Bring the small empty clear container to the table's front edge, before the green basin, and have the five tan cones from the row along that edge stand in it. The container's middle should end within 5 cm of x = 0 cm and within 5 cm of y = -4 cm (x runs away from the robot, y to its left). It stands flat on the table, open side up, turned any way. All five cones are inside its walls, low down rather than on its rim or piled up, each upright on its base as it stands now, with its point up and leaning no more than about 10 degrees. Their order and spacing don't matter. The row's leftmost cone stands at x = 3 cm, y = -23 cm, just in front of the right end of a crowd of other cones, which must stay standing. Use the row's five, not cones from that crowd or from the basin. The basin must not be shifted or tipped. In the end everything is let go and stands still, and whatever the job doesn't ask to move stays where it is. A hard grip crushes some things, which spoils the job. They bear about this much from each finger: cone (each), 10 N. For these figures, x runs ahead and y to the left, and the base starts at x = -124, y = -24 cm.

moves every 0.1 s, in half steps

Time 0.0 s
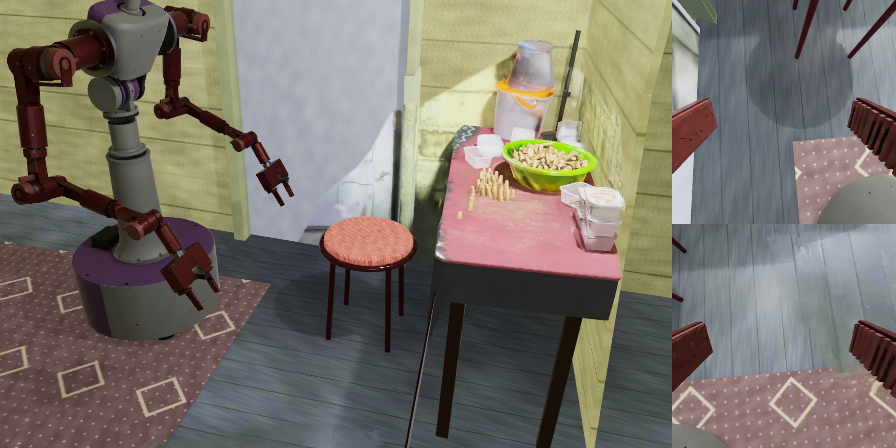C528 R396771629548586482466499406092e273692669 L443778820547586480467497406092e325688869 E500531

L503490501 B500500501
R505494496 L501480497
R505494496 L509456497
R503496497 L516436497
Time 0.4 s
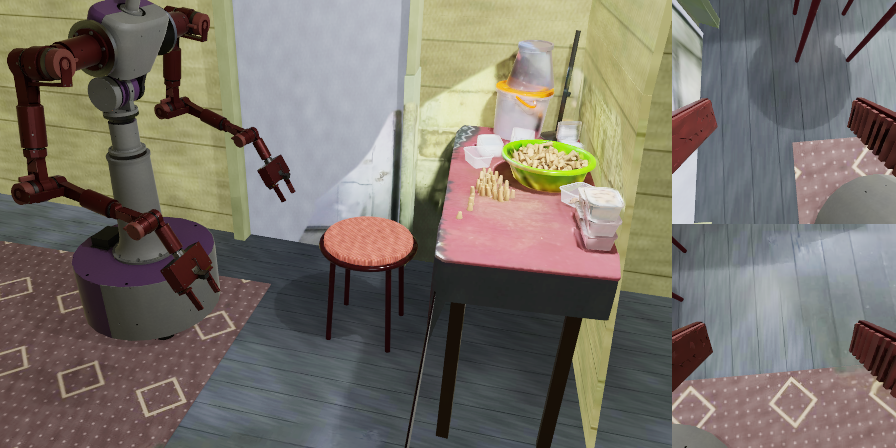C528 R396771629548586482467499406092e273692669 L445771820547586481467497406092e327688870 E500531

R503496497 L524408496
R503498497 L530390494
L533380492503512508500
L535376492507526514500
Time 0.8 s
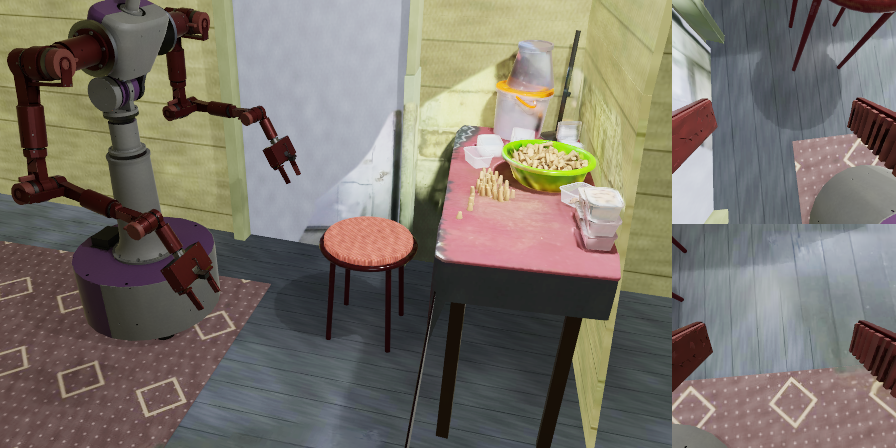C528 R396771629548586482467499406092e273692669 L451748819542589479461497408092e338689873 E500531

L539370495510534516500
L539370495510540518500
L540370494513540519500
L540368494515540518500
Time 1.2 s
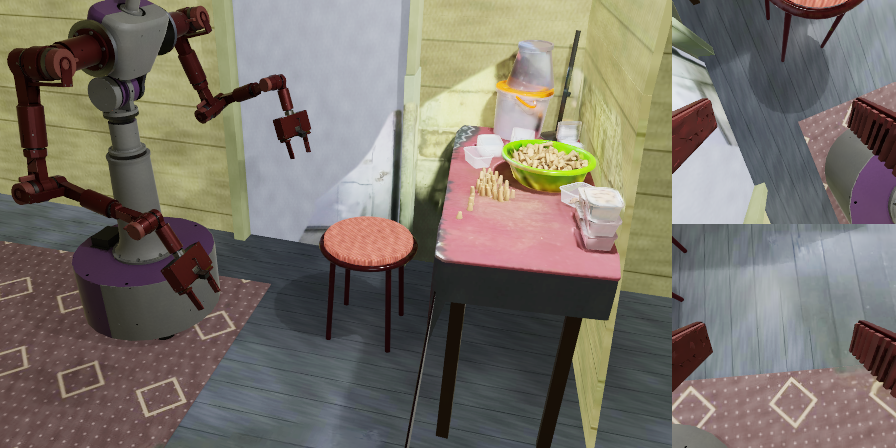C528 R396771629548586482467499406092e273692669 L459721818522595478436497423092e370686875 E500531

L540368494518542515500
L540368494517542513500
L539374495519538512500
L536378494519536510500
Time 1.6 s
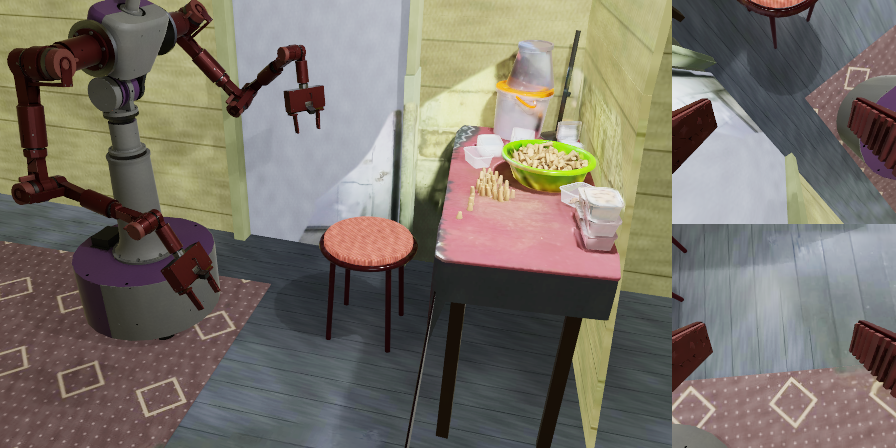C528 R396771629548586482467499406092e273692669 L467695817507599488416499445092e401674869 E500531

L532394493518534509500
L528408495515530505500e589420488
L520430497512522504500e566430502
L515444501511516502500
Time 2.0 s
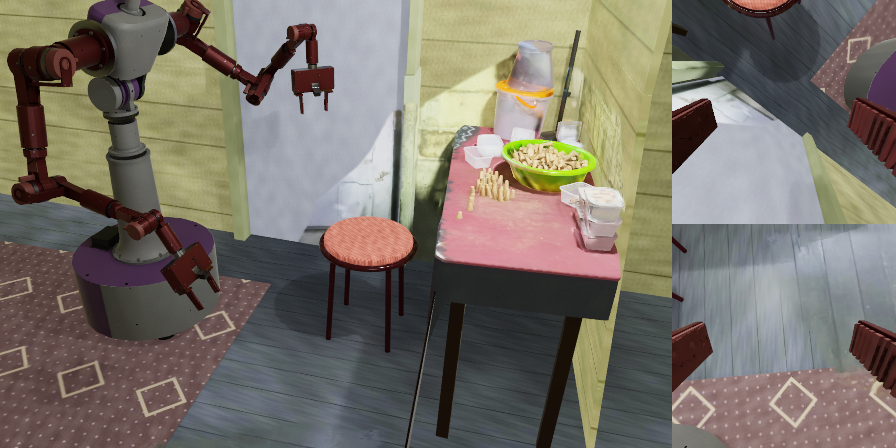C528 R396771629548586482467499406092e273692669 L473677817501600497407500463092e419659866 E500531

L508464499507512502500
L503478497504508501500e522468514
L499492498e513478519
hold
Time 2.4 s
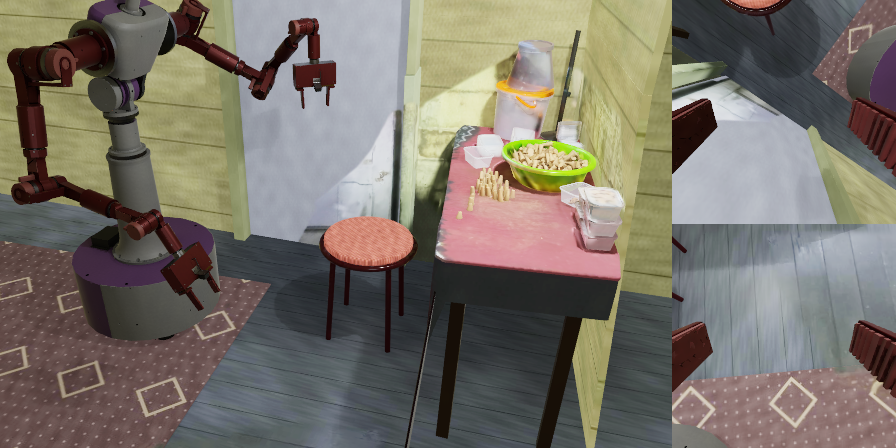C528 R396771629548586482467499406092e273692669 L474673817501600500405501467092e424653867 E500531

L496504499
L495504498
L496502499
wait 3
B505498500
B509496500
B513494500
B517492500
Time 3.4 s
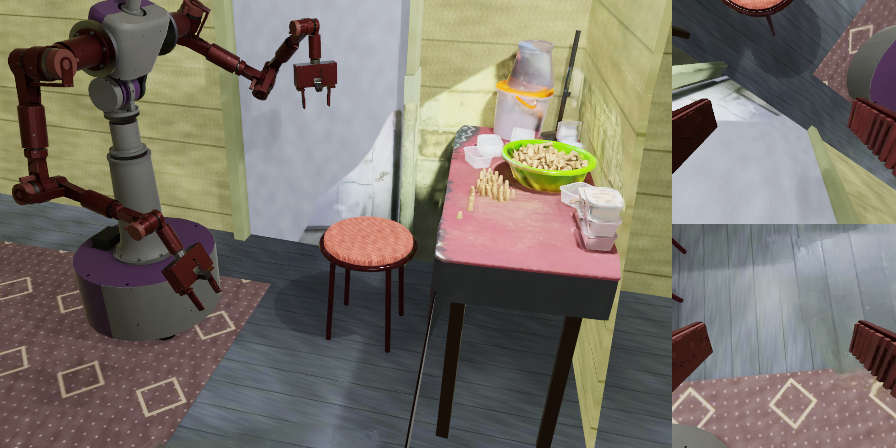C528 R397771628548586482467499406092e274692668 L476673816501600500405501467092e425653866 E500531

B518490500
B518490500
B518490500
B518490500
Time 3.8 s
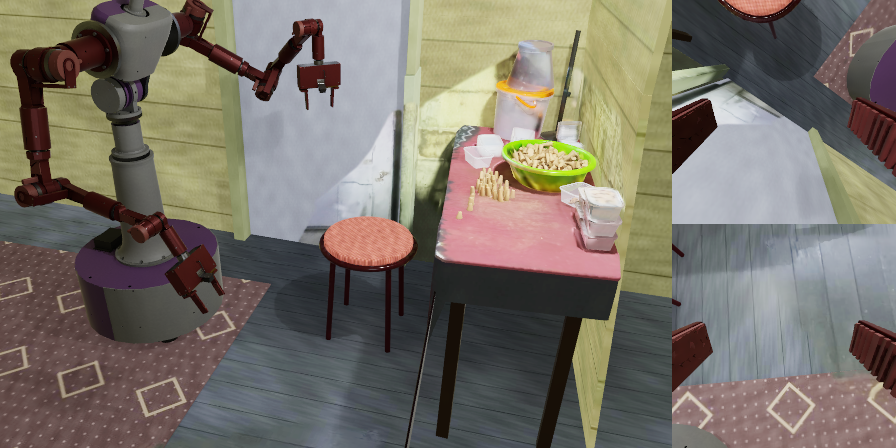C528 R401771625548586482467499406092e277692664 L479673812501600500405501467092e428653862 E500531

B518490500
B519490500
B519490500
B519490500
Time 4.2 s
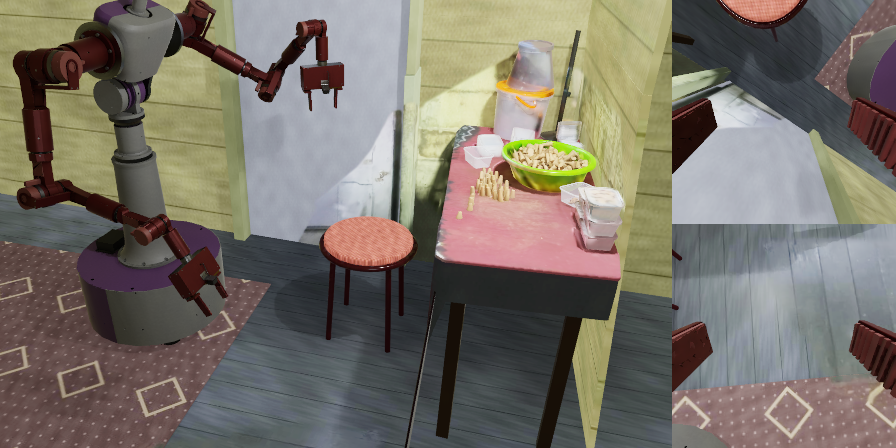C528 R404771621548586482467499406092e281692661 L482673809501600500405501467092e432653859 E500531

B518490500
B518490500
B518490500
B518490500
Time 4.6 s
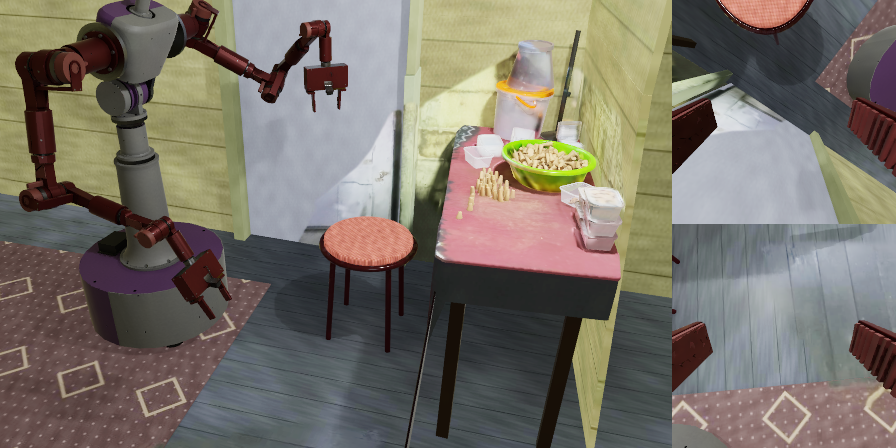C528 R408771618548586482467499406092e284692657 L486673805501600500405501467092e435653855 E500531

B518490500
B518490500
B519490500
B519490500
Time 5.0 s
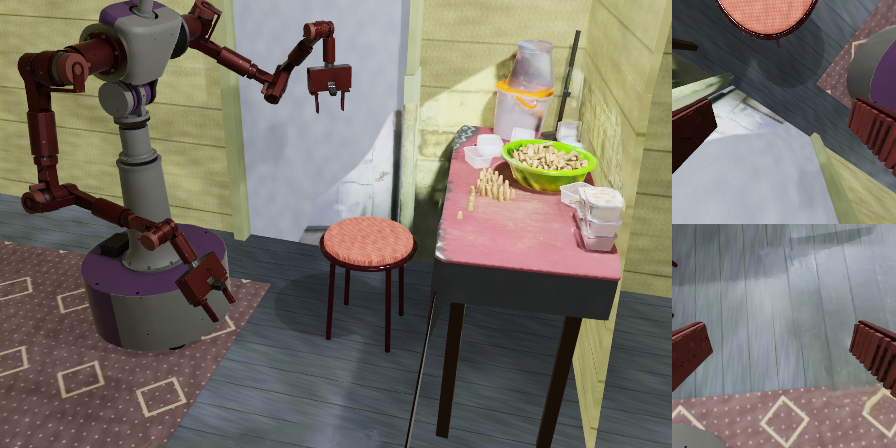C528 R411771614548586482467499406092e288692653 L489673801501600500405501467092e438653852 E500531

B519490500
B518490500
B518490500
B518491500
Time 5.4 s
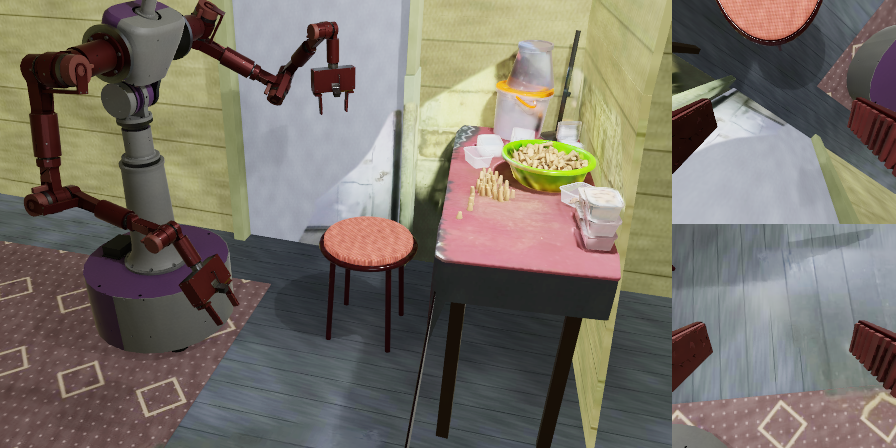C528 R414771610548586482467499406092e291692650 L493673798501600500405501467092e442653848 E500531

B518491500
B518491500
B518490500
B518490500
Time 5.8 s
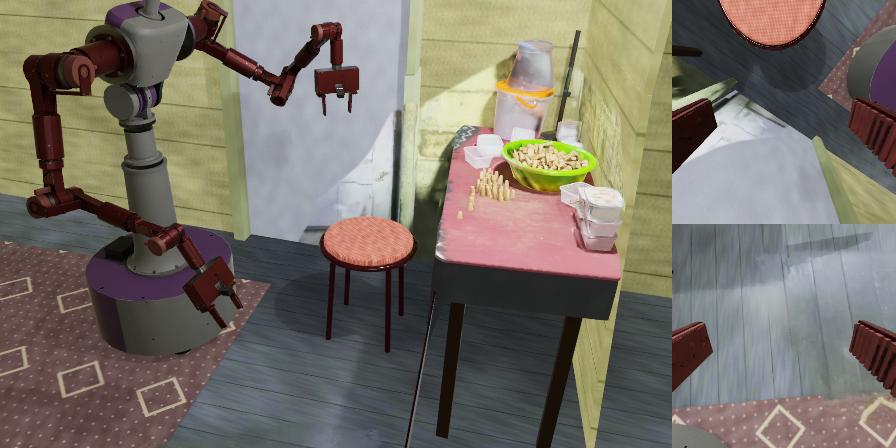C528 R418771607548586482467499406092e294692646 L496673794501600500405501467092e445653845 E500531

B519490500
B519490500
B519490500
B519490500
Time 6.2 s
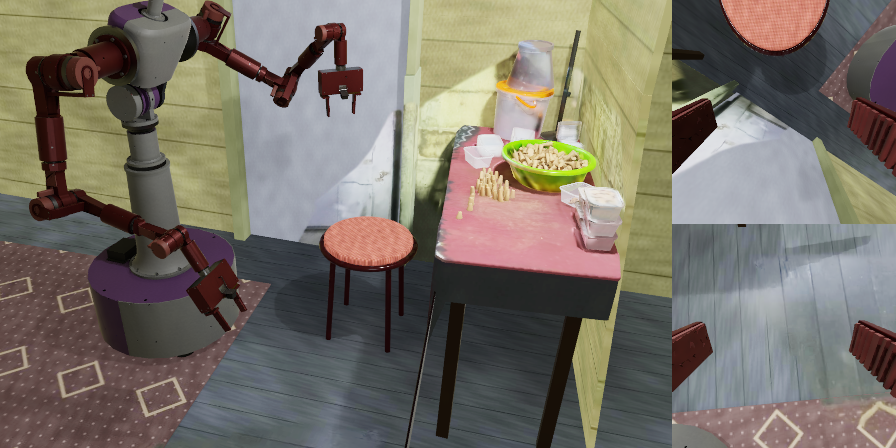C528 R421771603548586482467499406092e298692643 L500673791501600500405501467092e449653841 E500531

B518490500
B518490500
B518490500
B518490500
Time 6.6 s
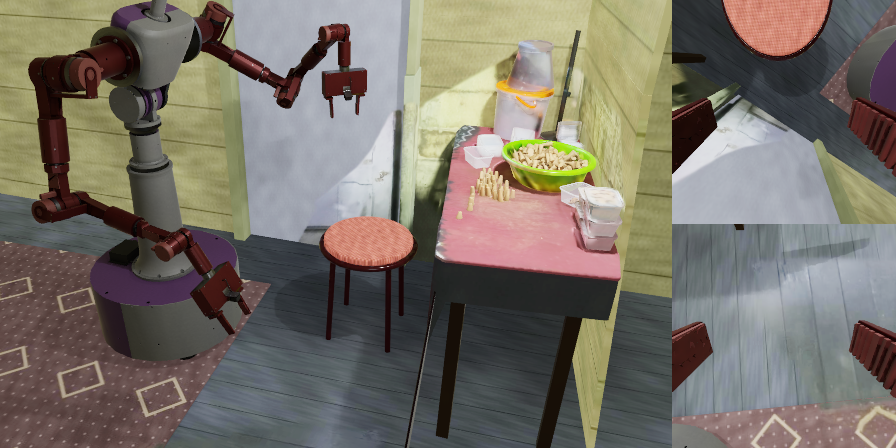C528 R425771600548586482467499406092e301692639 L503673787501600500405501467092e452653837 E500531

B518490500
B518490500
B518490500
B519490500
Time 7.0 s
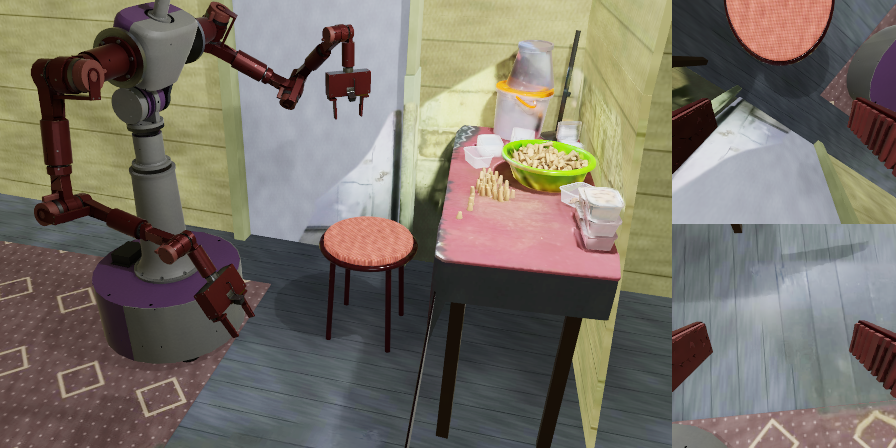C528 R428771596548586482467499406092e305692636 L506673784501600500405501467092e456653834 E500531

B519490500
B519490500
B518490500
B518490500
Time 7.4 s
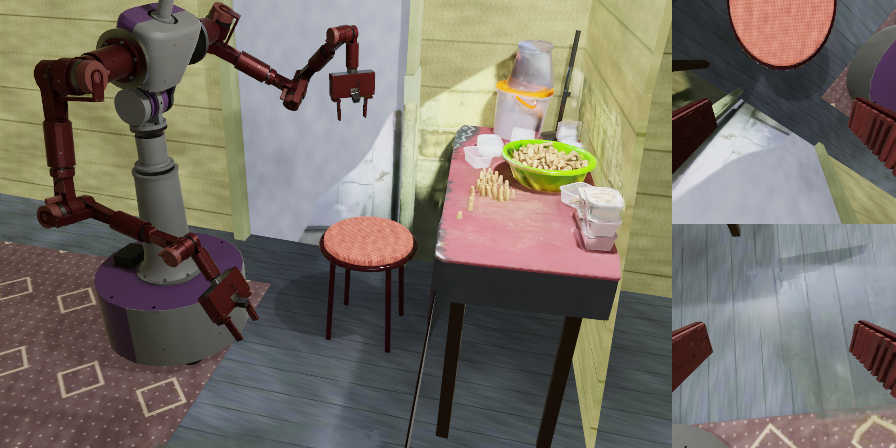C528 R432771593548586482467499406092e308692632 L510673780501600500405501467092e459653830 E500531

B518491500
B518491500
B518491500
B518490500
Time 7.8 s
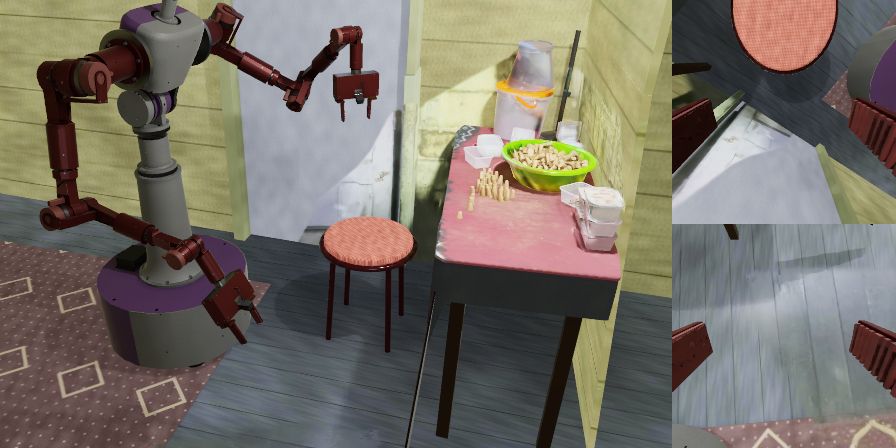C528 R435771589548586482467499406092e312692629 L513673777501600500405501467092e463653827 E500531

B518490500
B519490500
B519490500
B519490500
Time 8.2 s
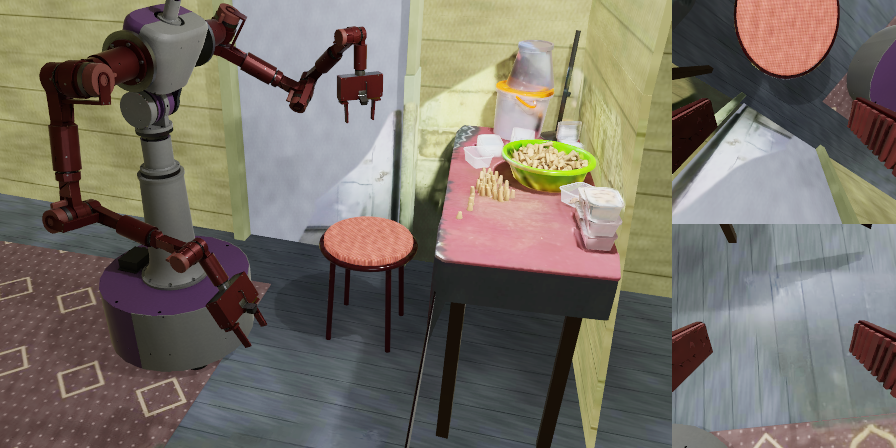C528 R439771586548586482467499406092e315692625 L517673773501600500405501467092e466653823 E500531

B518490500
B518490500
B518490500
B518490500
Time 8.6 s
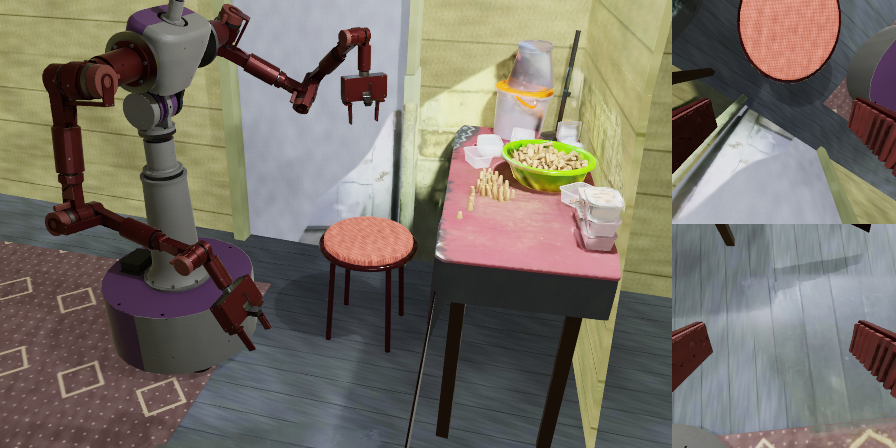C528 R442771582548586482467499406092e319692622 L520673770501600500405501467092e469653820 E500531

B518490500
B518490500
B519490500
B519490500
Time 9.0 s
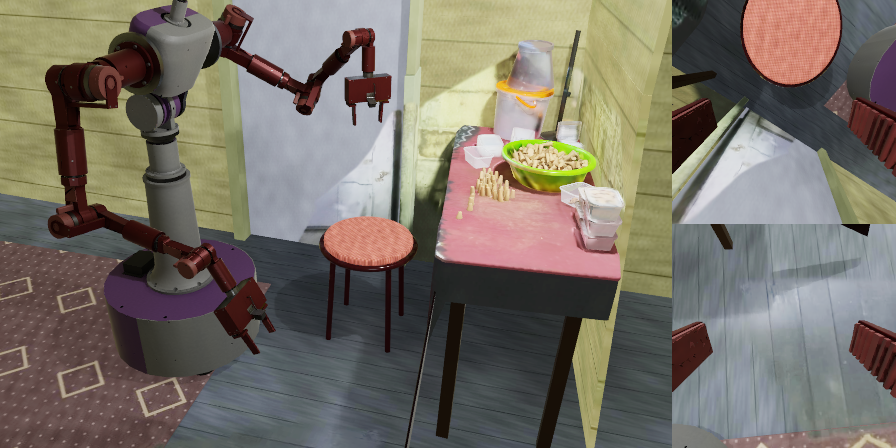C528 R445771579548586482467499406092e322692618 L524673766501600500405501467092e473653816 E500531

B519490500
B518490500
B518490500
B518490500
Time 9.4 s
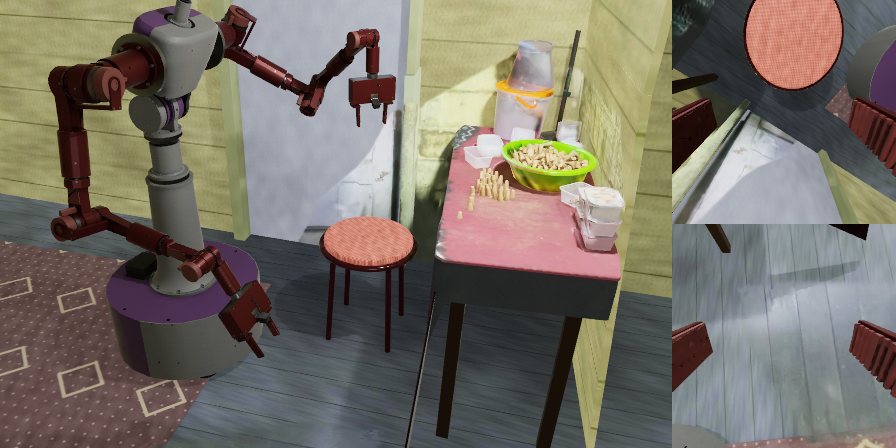C528 R449771575548586482467499406092e325692614 L527673762501600500405501467092e476653813 E500531

B518491500
B518491500
B518491500
B518490500
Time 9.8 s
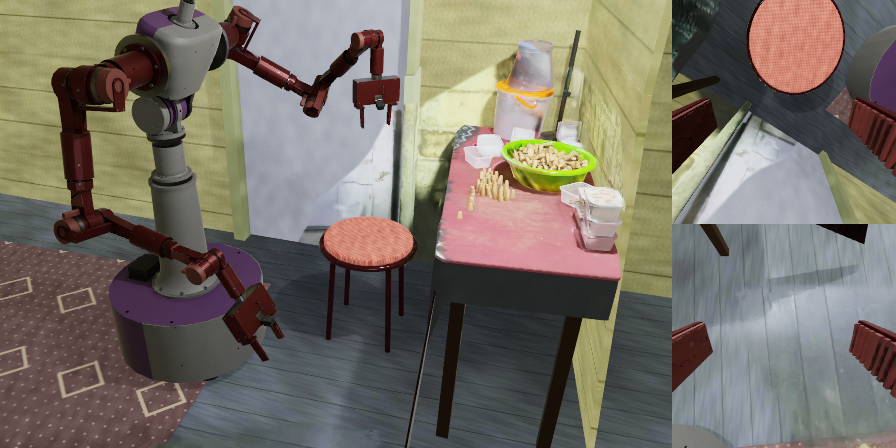C528 R452771572548586482467499406092e329692611 L530673759501600500405501467092e480653809 E500531

B519490500
B519490500
B519490500
B519490500
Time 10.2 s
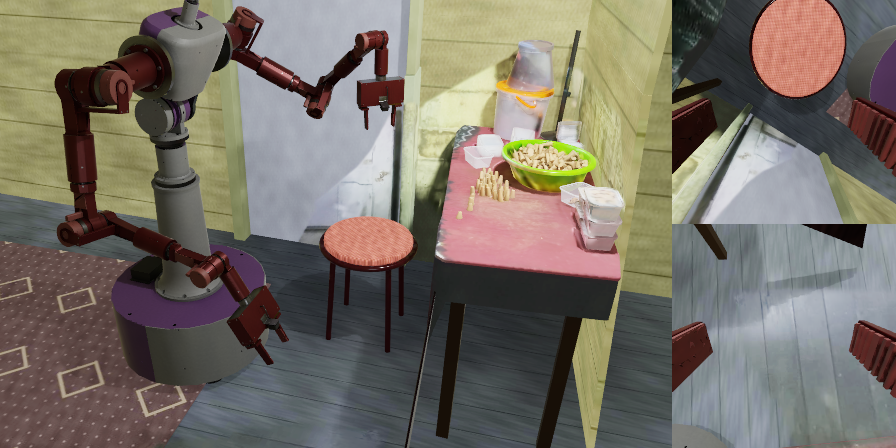C528 R456771568548586482467499406092e332692607 L534673755501600500405501467092e483653806 E500531

B518490500
B518490500
B518490500
B518490500
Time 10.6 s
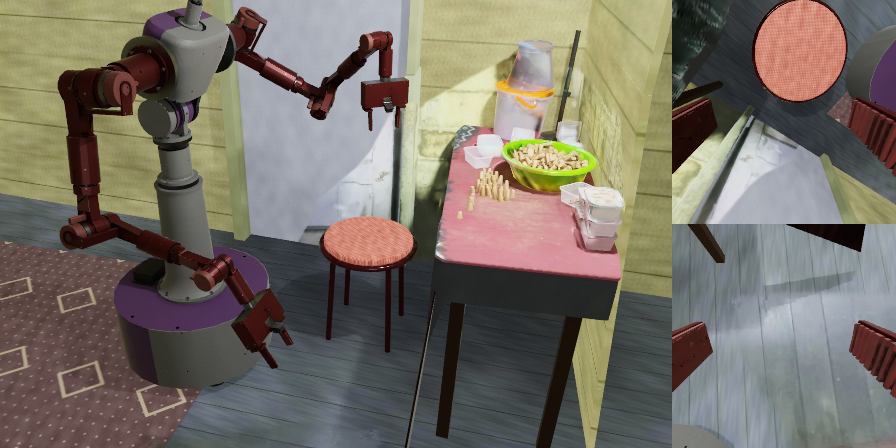C528 R459771564548586482467499406092e336692604 L537673752501600500405501467092e487653802 E500531

B518490500
B518490500
B518490500
B519490500
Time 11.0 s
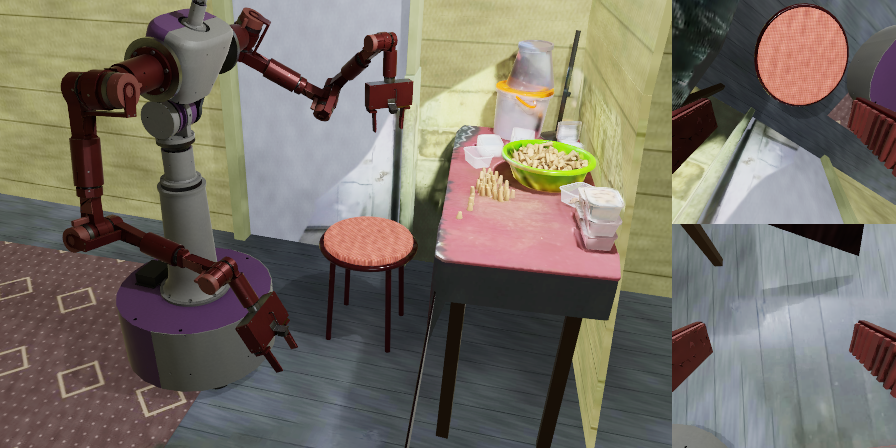C528 R463771561548586482467499406092e339692600 L541673748501600500405501467092e490653799 E500531

B519490500
B519490500
B518490500
B518490500
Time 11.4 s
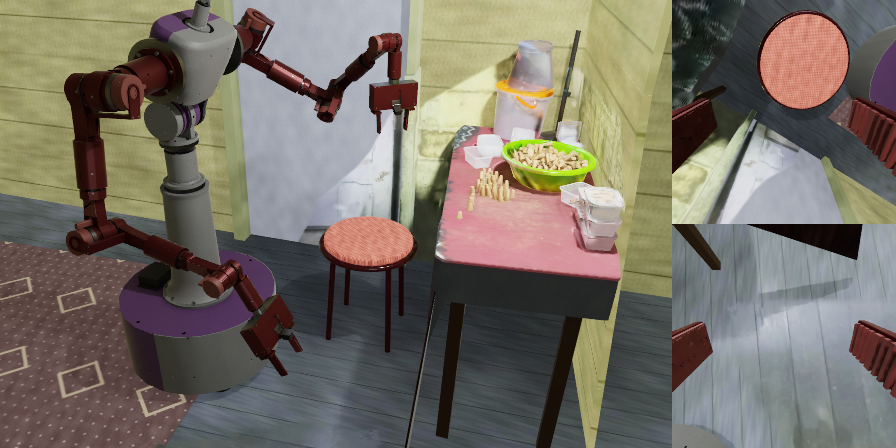C528 R466771557548586482467499406092e343692597 L544673745501600500405501467092e494653795 E500531

B518490500
B518491500
B518491500
B518491500
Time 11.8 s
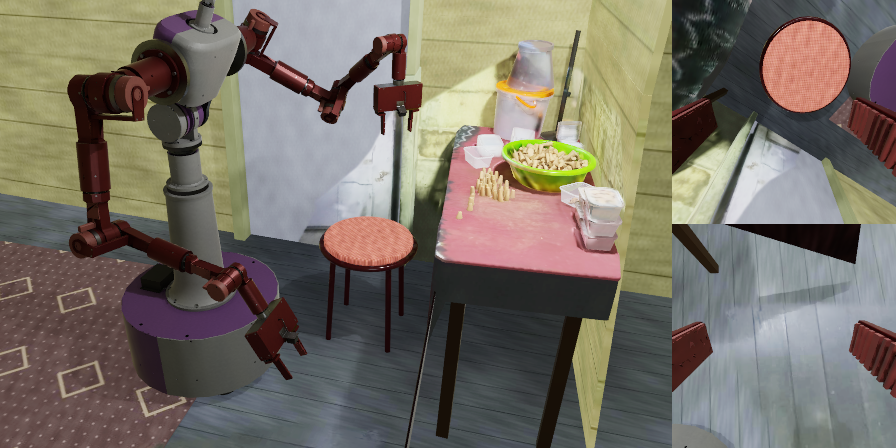C528 R470771554548586482467499406092e346692593 L548673741501600500405501467092e497653791 E500531

B518490500
B519490500
B519490500
B519490500
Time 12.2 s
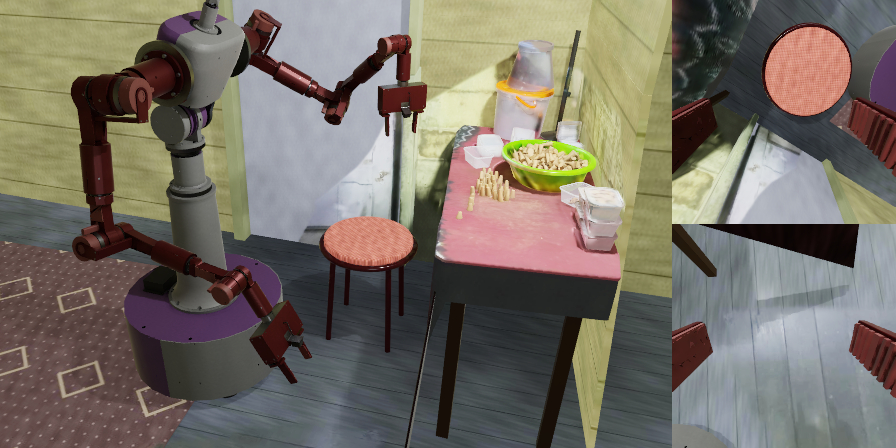C528 R473771550548586482467499406092e350692590 L551673738501600500405501467092e500653788 E500531

B518490500
B518490500
B518490500
B518490500
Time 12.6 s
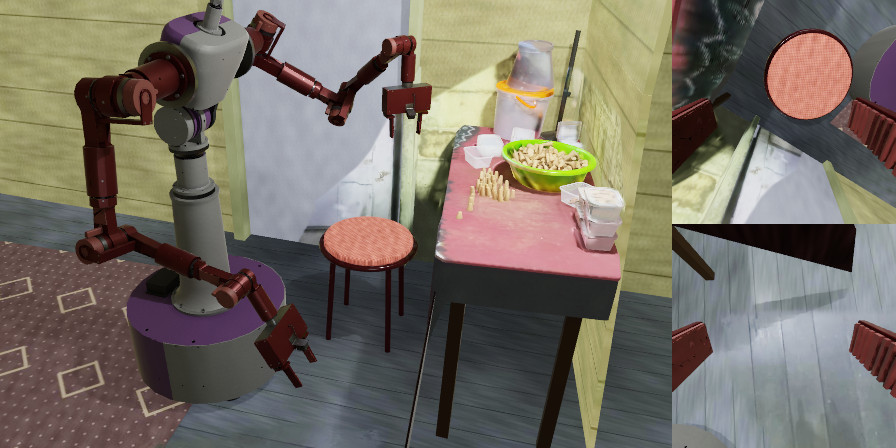C528 R476771547548586482467499406092e353692586 L555673734501600500405501467092e504653784 E500531

B519490500
B519490500
B519490500
B518490500
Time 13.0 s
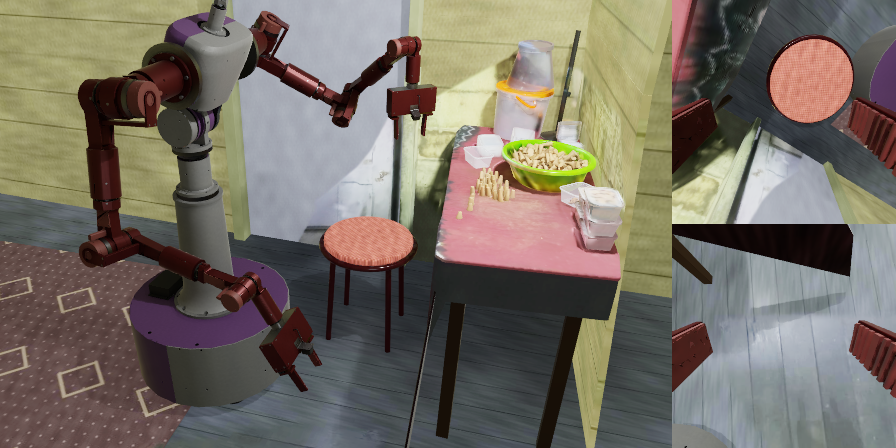C528 R480771543548586482467499406092e356692583 L558673731501600500405501467092e507653781 E500531

B518490500
B518490500
B518490500
B518490500
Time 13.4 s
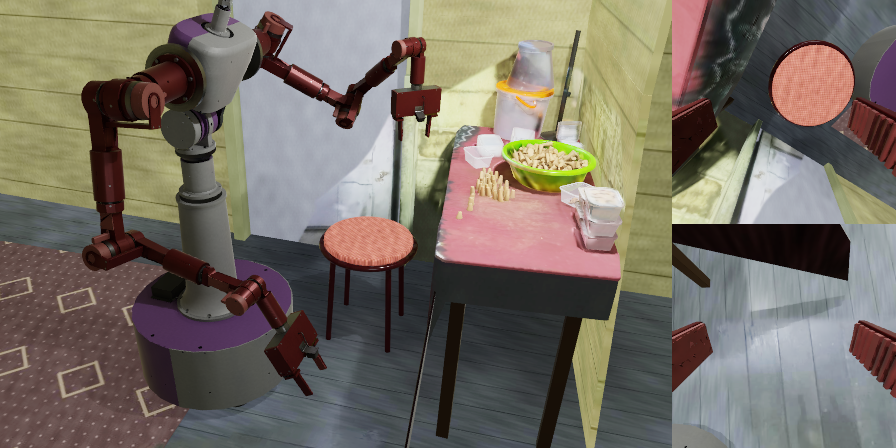C528 R483771540548586482467499406092e360692579 L561673727501600500405501467092e511653777 E500531

B518490500
B518491500
B518491500
B519491500
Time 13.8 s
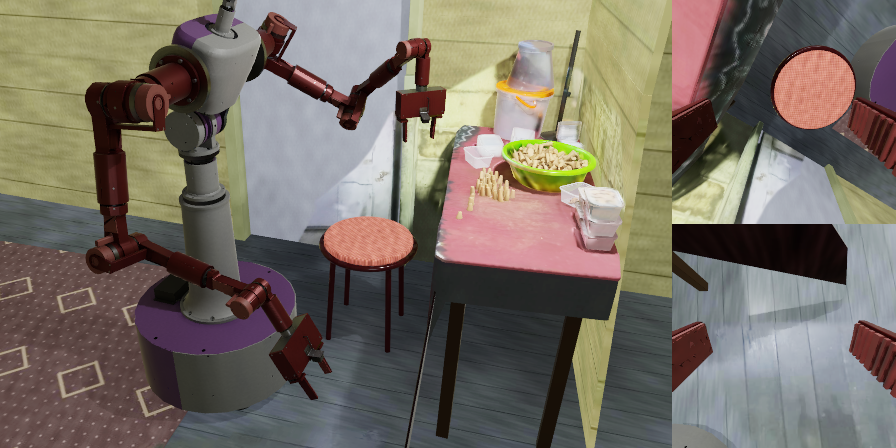C528 R487771536548586482467499406092e363692576 L565673724501600500405501467092e514653774 E500531

B519490500
B519490500
B519490500
B518490500
